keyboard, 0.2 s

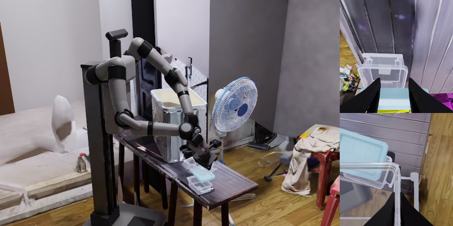R 187 818 1465, 27 89 37, 72 7 -69, 6. L 136 901 1641, 15 96 -24, 86 -1 51, 35. Camera 993, 0 34 94, 100 0 0

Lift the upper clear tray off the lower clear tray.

R> f1 x6 L> a3 f11 s8 e2 x6
